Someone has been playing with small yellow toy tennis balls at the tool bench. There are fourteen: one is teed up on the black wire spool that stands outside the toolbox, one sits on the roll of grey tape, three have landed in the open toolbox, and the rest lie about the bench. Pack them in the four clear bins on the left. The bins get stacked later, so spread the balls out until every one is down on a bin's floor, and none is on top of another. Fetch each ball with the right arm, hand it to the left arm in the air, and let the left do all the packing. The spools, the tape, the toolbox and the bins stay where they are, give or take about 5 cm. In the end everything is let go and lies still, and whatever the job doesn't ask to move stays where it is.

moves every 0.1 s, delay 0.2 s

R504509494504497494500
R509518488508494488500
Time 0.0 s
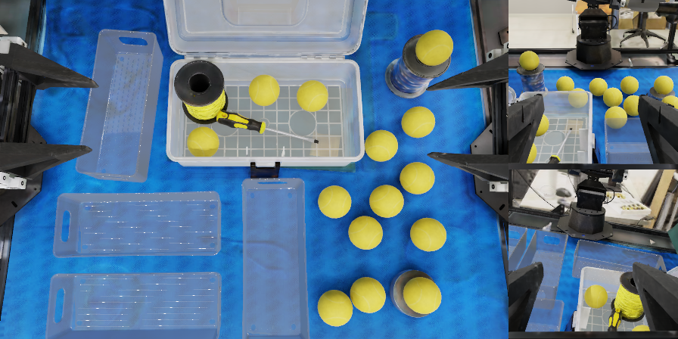C578 R545599278400500501501482598062 L459600281600501499499500400062

R511528484514491480500
R511534482518489475500
R510532485520488473500
R509528488520488472500
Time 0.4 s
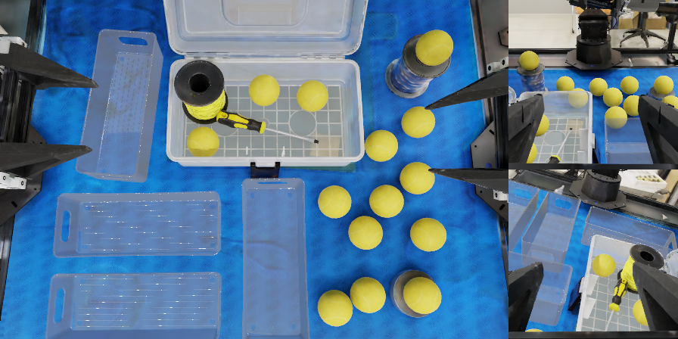C578 R549612273404528494484466592062 L459600281600501499499500400062

R506527490518487471500
R505527490518486471500
R504527491518485471500
R503527492518484471500
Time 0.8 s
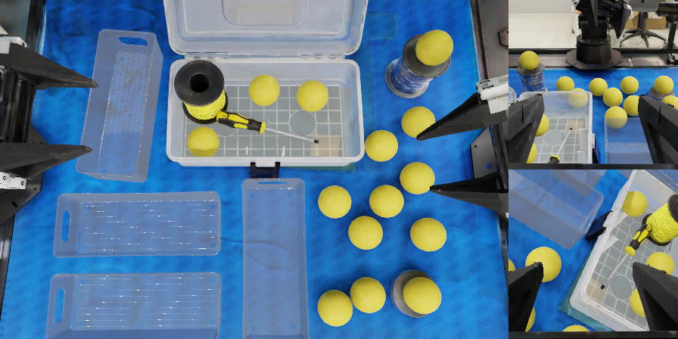C578 R552623270420559491459456580062 L459600281600501499499500400062

R503527494517482471500
R502527495515482471500
R502528495513482471500
R501530495512481471500
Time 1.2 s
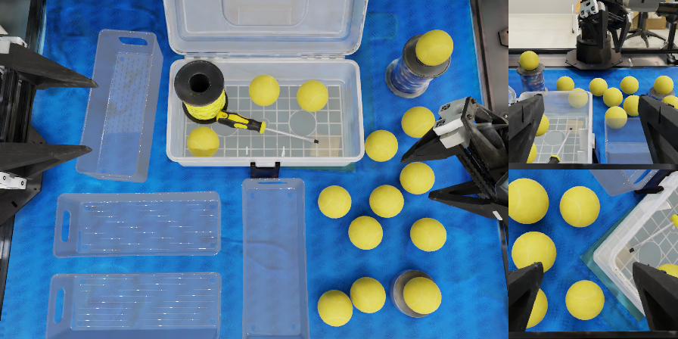C578 R555636269454589494425465555062 L459600281600501499499500400062

R501530495510481473500
R500530496508482475500
R499528497505486480500
R498526498504489484500
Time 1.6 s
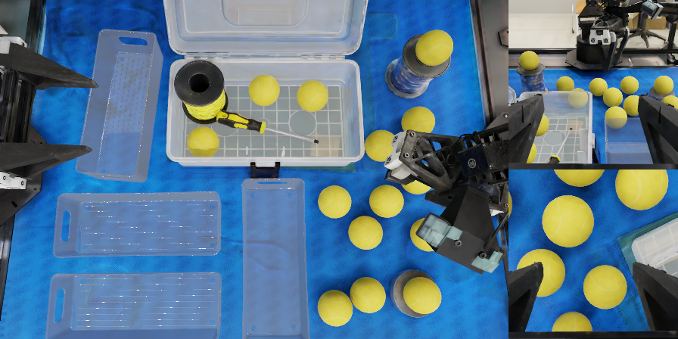C578 R556649268489599499406490533062 L459600281600501499499500400062

R497514498502493492500
R497503498501496497500
R496496498
R496495498
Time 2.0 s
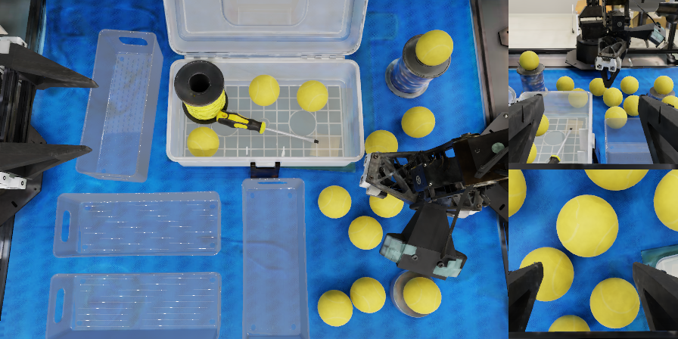C578 R556655268500600501404500527062 L459600281600501499499500400062

R497495498
R497495498
R497496499
R498496499
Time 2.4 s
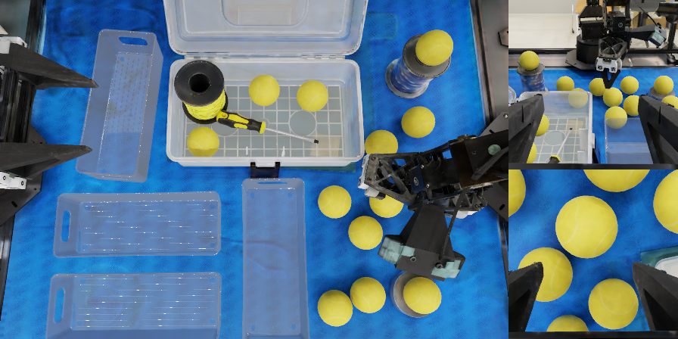C578 R556655268500600501403500526062 L459600281600501499499500400062

R499497500
hold
hold
hold
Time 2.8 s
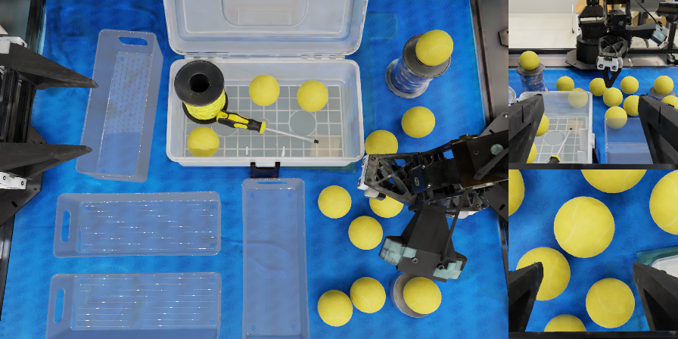C578 R555654267499600501403499525062 L459600281600501499499500400062

hold
R506514498
R511528495
R511538495
R508541497
R503532499
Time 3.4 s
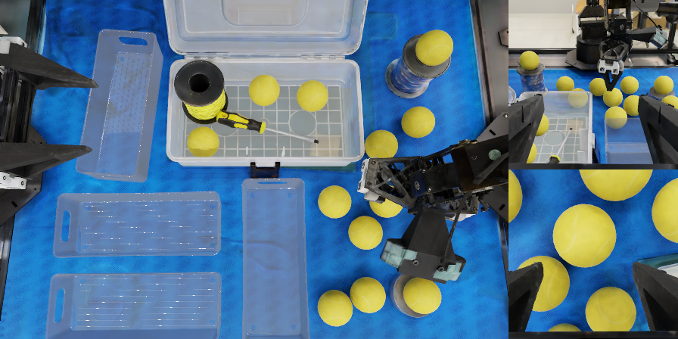C578 R556661266497600501403497524062 L459600281600501499499500400062

R500524499
R501515500
R503509500
R504506501
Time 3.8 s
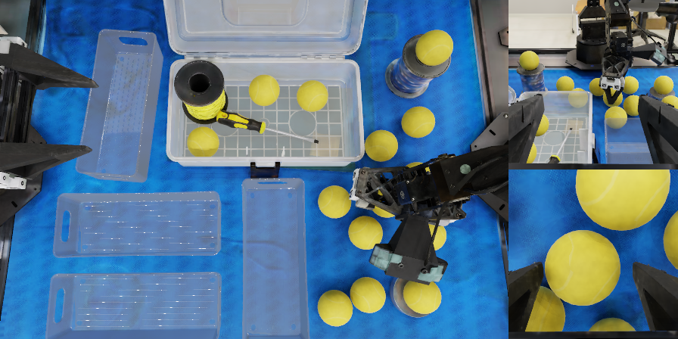C578 R555668266498600501403498524062 L459600281600501499499500400062

R504504500
R504504500
R504504501
R504503501
R504502501
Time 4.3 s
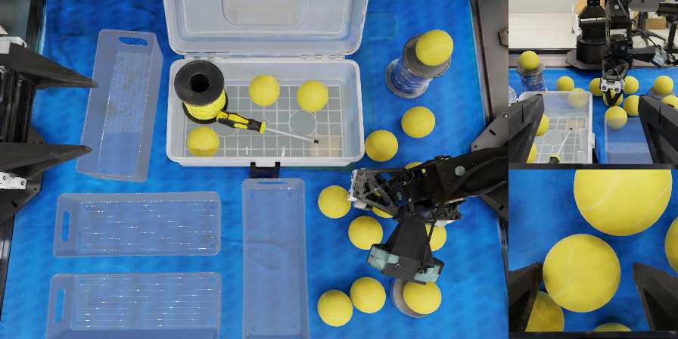C578 R555669265498600501403498525062 L459600281600500499499500400062

R503502500
R502501500
hold
hold
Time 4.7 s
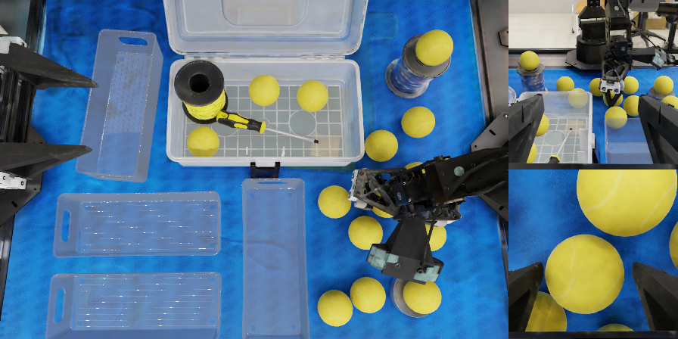C578 R556669266499600501403499525062 L459600281600500499499500400062

hold
R501500500500500500484
R500499500500500500484 L500500499
R500499500500500500491 L500501499
R500499500500500500494
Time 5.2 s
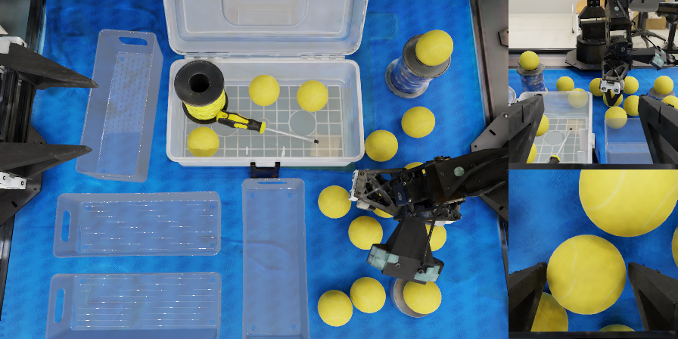C578 R556669265499600501403499525053 L459601281600501499499499400062

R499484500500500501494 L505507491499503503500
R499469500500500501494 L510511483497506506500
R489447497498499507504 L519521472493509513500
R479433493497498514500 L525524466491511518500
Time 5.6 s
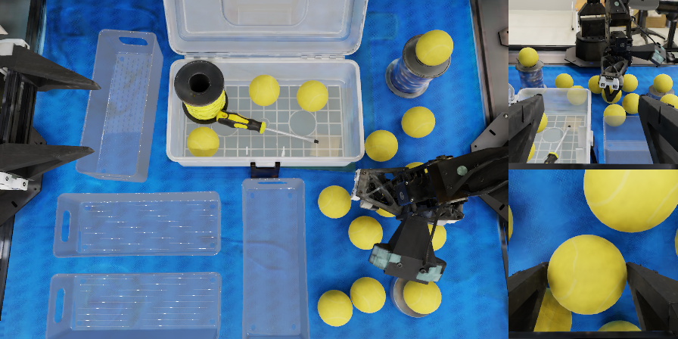C578 R557663266500600501403500525052 L461605278600507495496496400062

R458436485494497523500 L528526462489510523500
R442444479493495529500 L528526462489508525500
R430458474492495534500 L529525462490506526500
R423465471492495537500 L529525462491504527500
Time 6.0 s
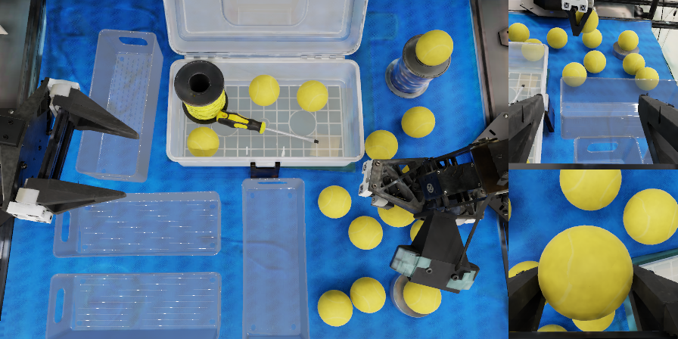C578 R547646262479598496405481523047 L469615267594530484489482402062

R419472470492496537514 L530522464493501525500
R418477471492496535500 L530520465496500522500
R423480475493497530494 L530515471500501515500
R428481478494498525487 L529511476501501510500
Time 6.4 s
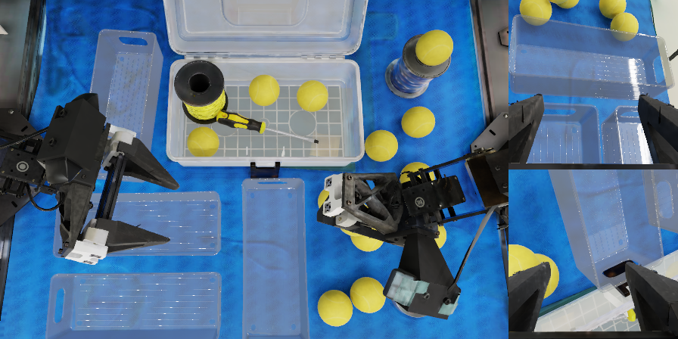C578 R521638252442580486419446521059 L479626254578558478497468405062

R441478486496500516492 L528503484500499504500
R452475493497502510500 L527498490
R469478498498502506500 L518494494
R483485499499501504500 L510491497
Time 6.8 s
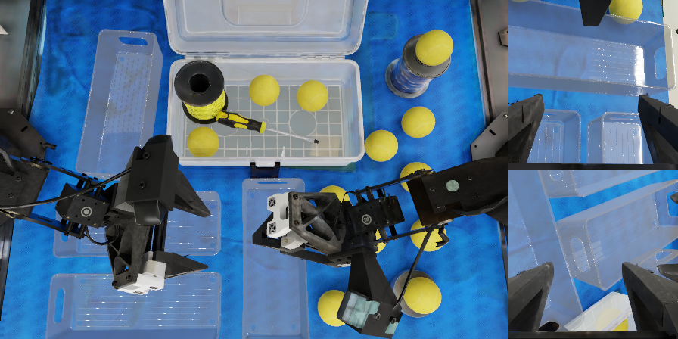C578 R500634247428566481431431523047 L488632248571567479501469405062

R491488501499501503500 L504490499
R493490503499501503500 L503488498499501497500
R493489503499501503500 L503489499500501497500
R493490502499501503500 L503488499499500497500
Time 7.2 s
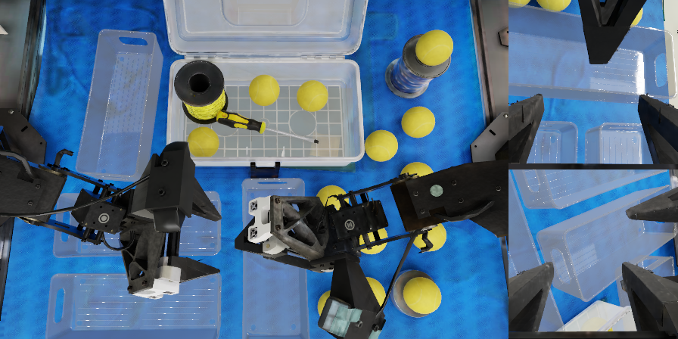C578 R499633246427566481431431523047 L489633248571567479501469405062

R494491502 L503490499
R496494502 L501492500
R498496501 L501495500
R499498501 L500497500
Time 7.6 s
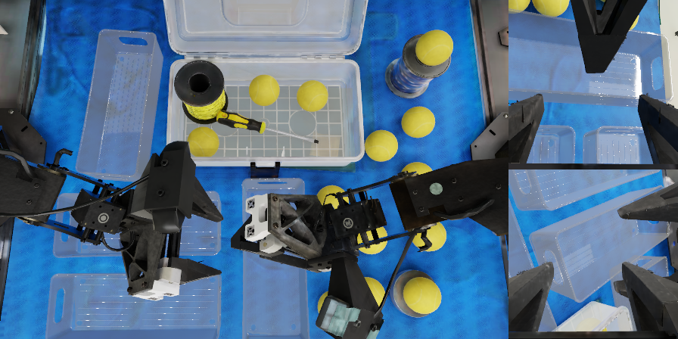C578 R497631247426565481433430524047 L490631248572565478500468405062

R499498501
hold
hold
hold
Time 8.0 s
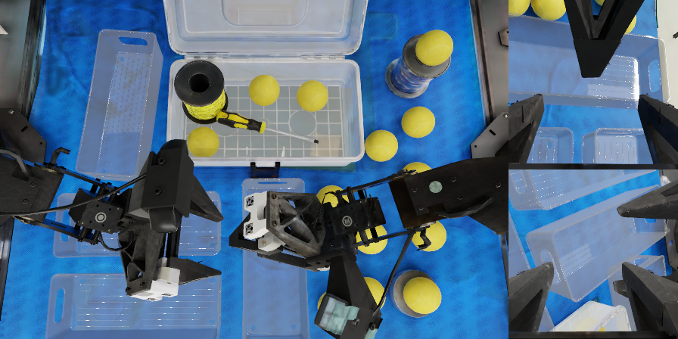C578 R497631247426564481433430524047 L490630248573565478500468405062

hold
R514495502503498498515
R527490504506496497515
R540500505516490491509
R547515502524484485500
R546526499528479481500
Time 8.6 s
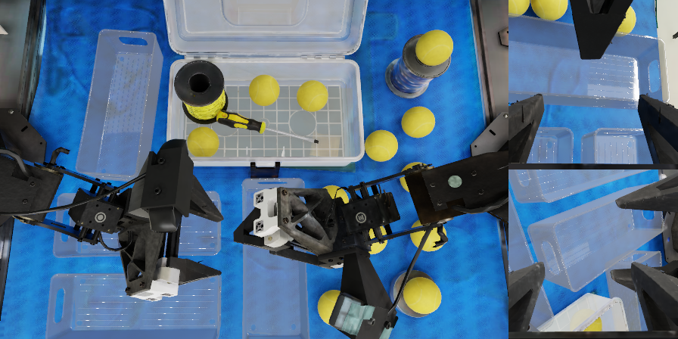C578 R503627249428568484430430516061 L490630248573565478500468405062

R543528498528477479500
R540528500526477479500
R536526500525476479500
R533528499523474478500
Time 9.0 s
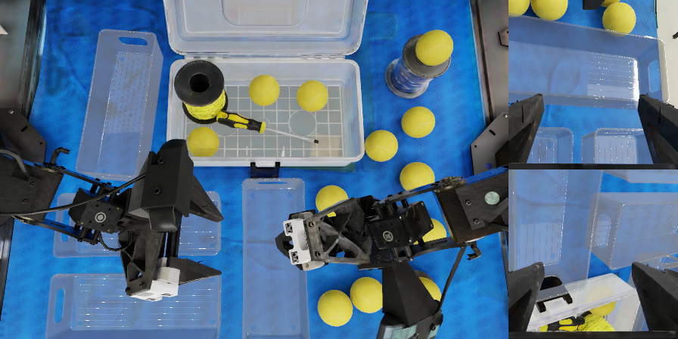C578 R519636250452588495417453471061 L490630248573565478500468405062

R533529499522474477500
R532530500520475479500
R532531500518476479500
R526530501514480482500
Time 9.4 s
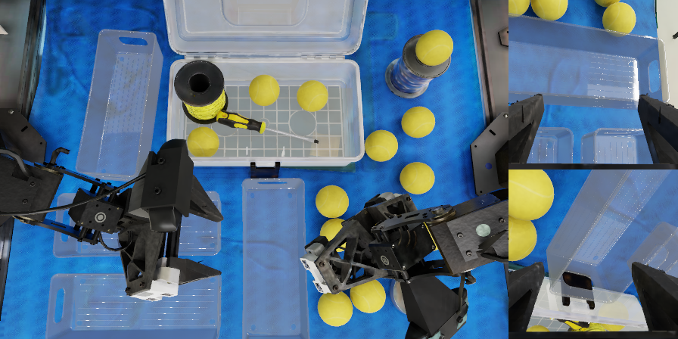C578 R529645250475597507424485437061 L490630248573565478500468405062

R521531502511483485500
R514521502507490491500
R511514501504495494500
R509509502503497496500
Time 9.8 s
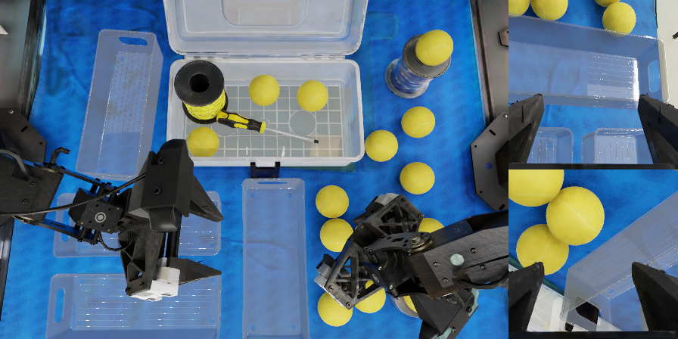C578 R533651250485598513434500425061 L490630248573565478500468405062

R509508502503498496500
R509508502503498496500
R508508502502498496500
R507506501502499497500
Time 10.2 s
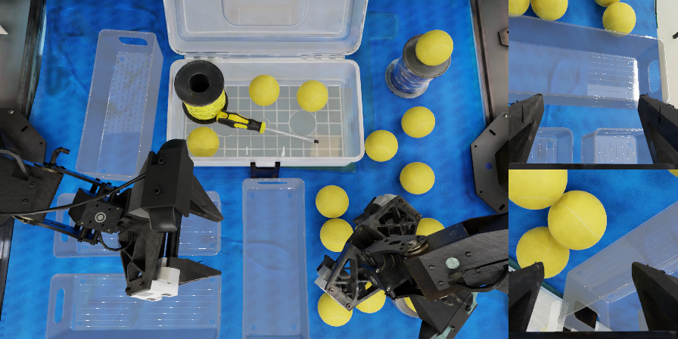C578 R533652250487598514434501425061 L490630248573565478500468405062

R505504501
R503502501
hold
hold
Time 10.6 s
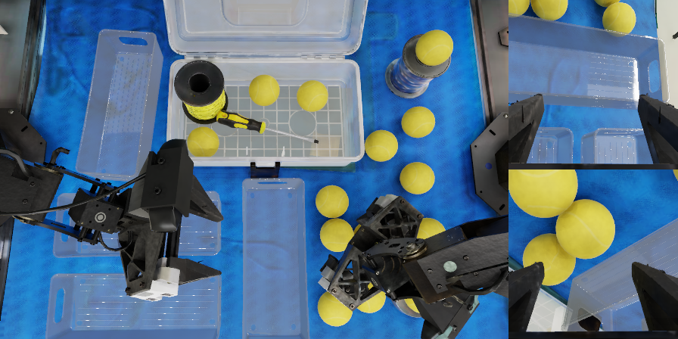C578 R535653250489598515436504424061 L490630248573565478500468405062

hold
R501515503
R502529505
R500536506
R498536507
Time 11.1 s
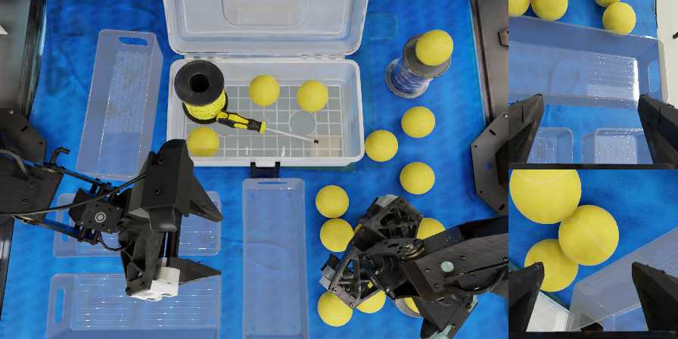C578 R536658250490598515436505423061 L490630248573565478500468405062

R495527505
R494519505
R495509503
R497503503
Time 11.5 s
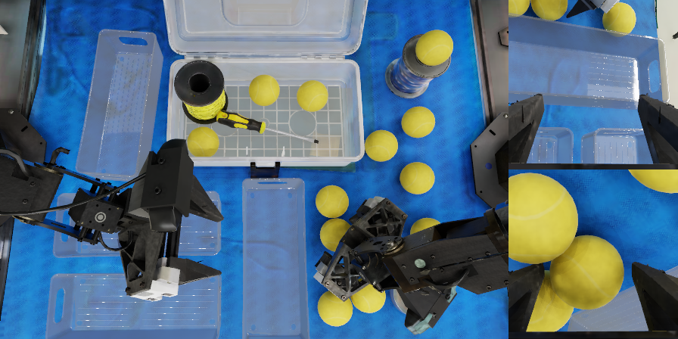C578 R535669251490598515436505423061 L490630248573565478500468405062

R497500503
R498500503
R498499503
R498499502
R498499502
hold
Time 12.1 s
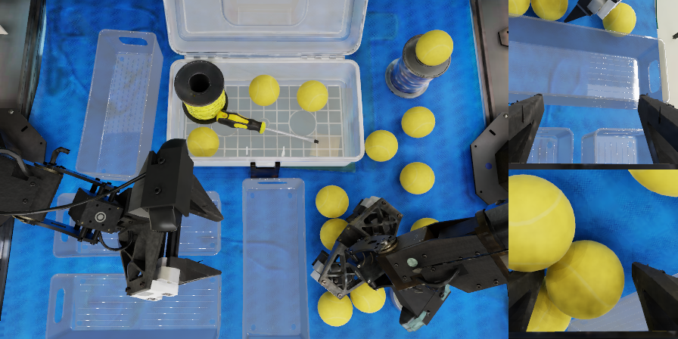C578 R535670252490598515436505423061 L490630248573565478500468405062

hold
hold
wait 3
R500499500500500500485
R500499500500500500485
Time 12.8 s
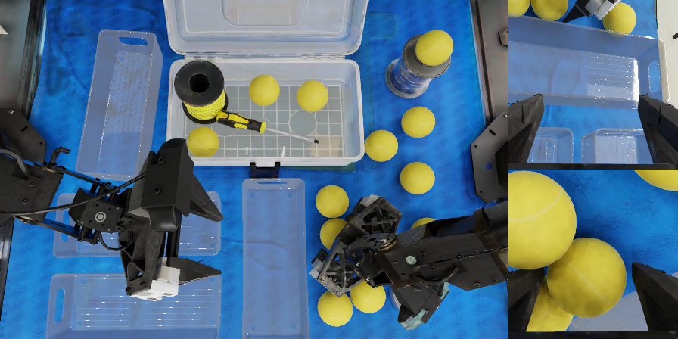C578 R535670252490598515436505424061 L490630248573565478500468405062

R499498499499500501491
R499498499500499501495
R501482497498501503495
R503466495497503504495
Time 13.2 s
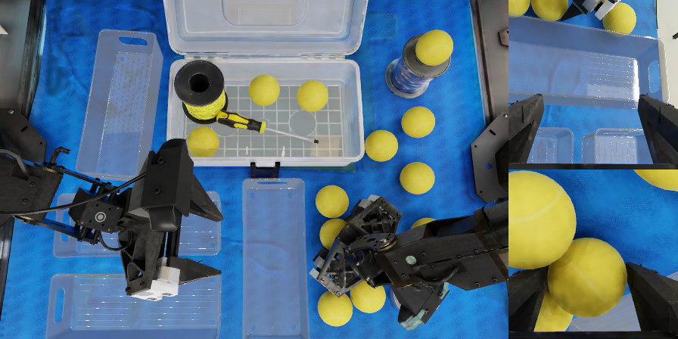C578 R535670252489598515436505424052 L490630248573565478500468405062

R497452492491512512505
R491447490485521519500
R481452489480525523500
R475460490478526523500
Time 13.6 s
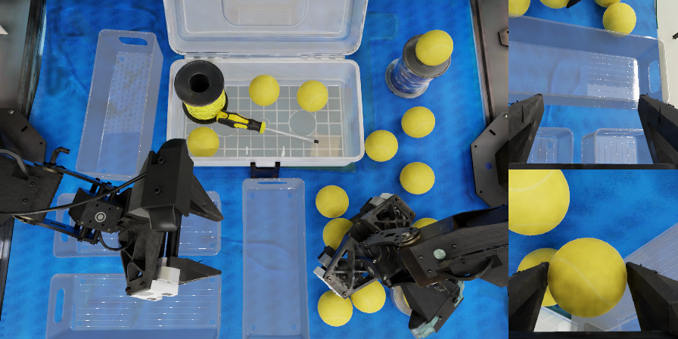C578 R533655250478597508426488434052 L490630248573565478500468405062

R470469494476526521500
R466473495475525520500
R461477496473525519500
R457479496471524519500
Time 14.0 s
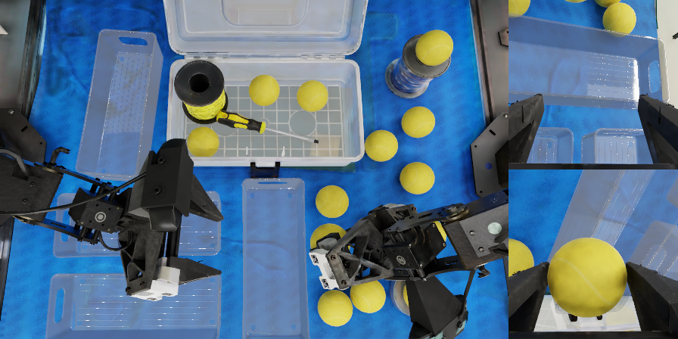C578 R523642247452588493417453469052 L490630248573565478500468405062

R453481496471522518500
R450484497472520516500
R452482498481514511500
R455478499488510508500
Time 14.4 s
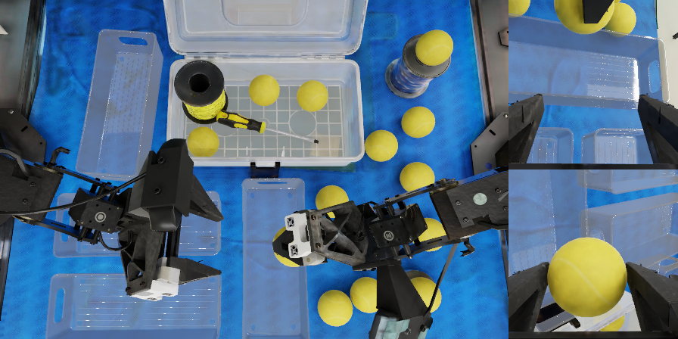C578 R508636246432571482427432511052 L490630248573565478500468405062

R471484499494505504500
R485491499497502502500
R493495499
R494496498
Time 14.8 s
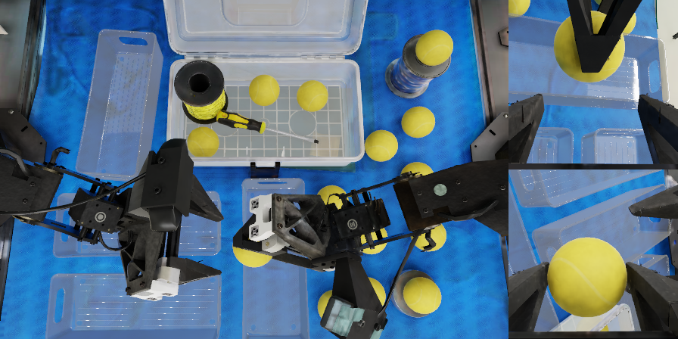C578 R498631247426565482432430523052 L490630248573565478500468405062

R495497498
R495496499
R496497499
R497497499
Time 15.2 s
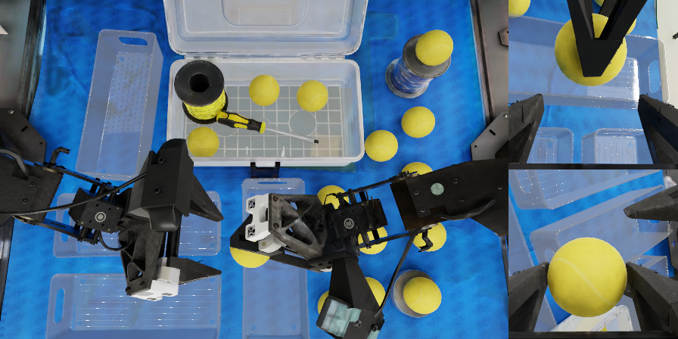C578 R497631246426565481433430523052 L490630248573565478500468405062

hold
hold
hold
hold
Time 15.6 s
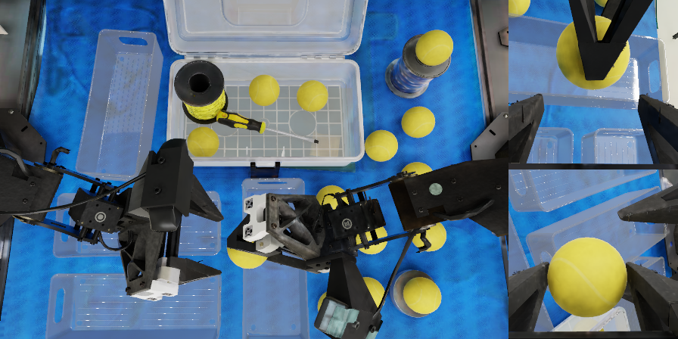C578 R497630246426564481433430524052 L490630248573565478500468405062

hold
L508500499
L516501499
L522502499
L523502498
L519502498
L516501498
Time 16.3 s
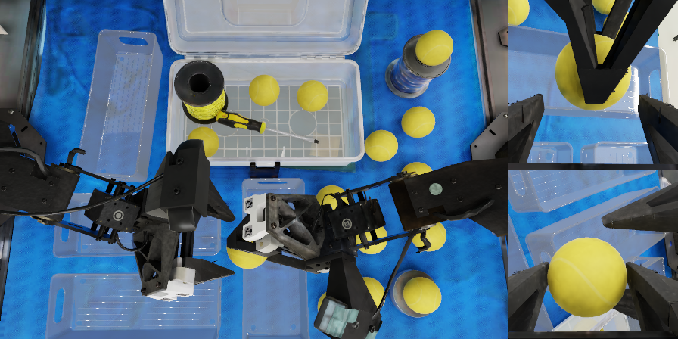C578 R497630246426564481433430524052 L496630247573565478500468405062

L510500499
L505499499
L502500499
L502500499
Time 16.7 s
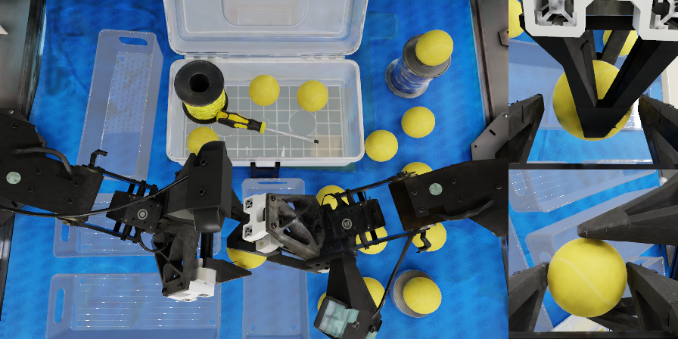C578 R497630246426564481433430524052 L499631247573565478500468405062

L502500499
L502500498
L502499500
hold
hold
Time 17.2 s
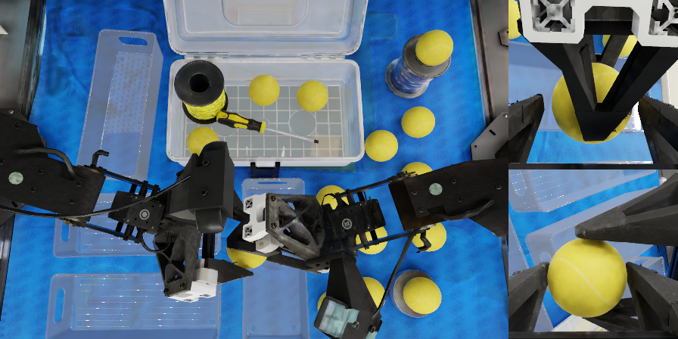C578 R497630246426564481433430524052 L500631247573565478500468405062

hold
hold
L500500499501501500485
L500500499501501500485
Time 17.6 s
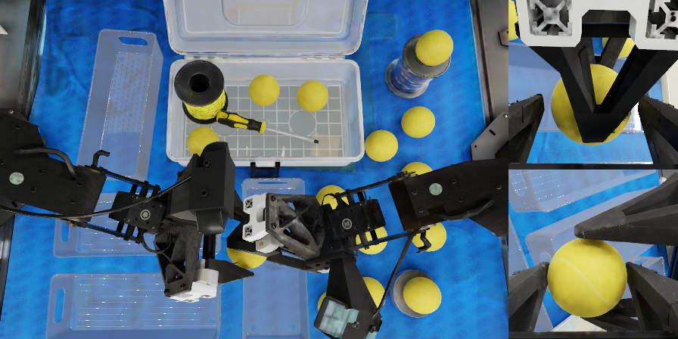C578 R497630246426564481433430524052 L500631247573565478500468405062

L500500500500500500492
L500500500500500500494
L499500500500500500494
L500500500500500500495
